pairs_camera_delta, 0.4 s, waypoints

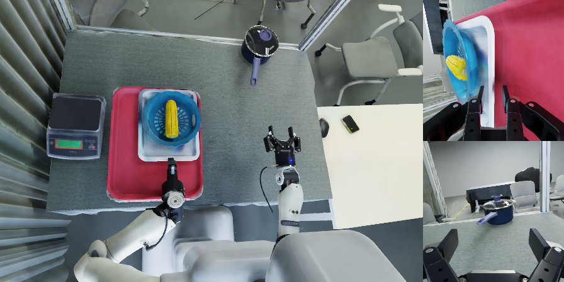R 274 -58 1094, -7 -96 28, 94 4 33, 88. L -149 84 1012, -17 -60 79, -12 80 59, 31. Camera 1140, 19 -28 -94

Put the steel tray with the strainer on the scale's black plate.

L: position x=-1 y=+3 z=+10 grip=-1
